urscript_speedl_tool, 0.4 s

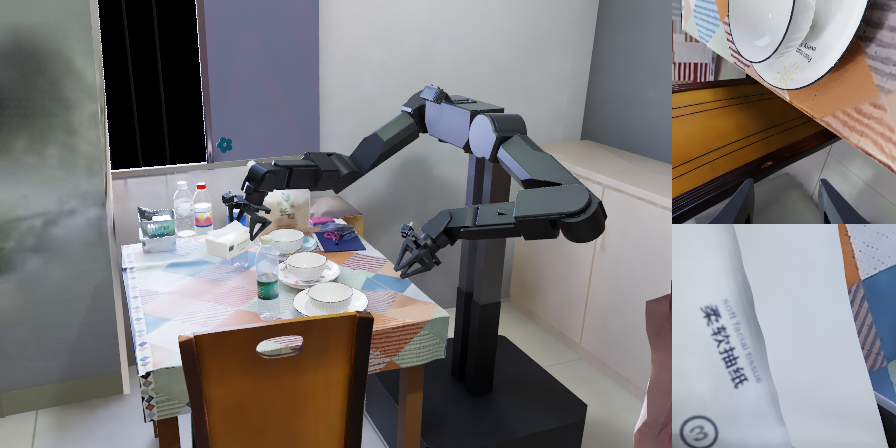R -268 638 1693, -35 93 -12, -68 -16 72, 88. L 166 659 1460, -73 63 -28, 50 76 41, 33. Camera 796, 0 34 94, 100 0 0

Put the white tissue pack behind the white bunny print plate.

speedl(in_tool([-0.048, -0.091, 0.186, 0.01, 0.00, 0.00]), a=5) # right
rq_move(132) # right
speedl(in_tool([0.000, 0.000, 0.000, 0.00, 0.00, 0.00]), a=5) # left
rq_move(168) # left
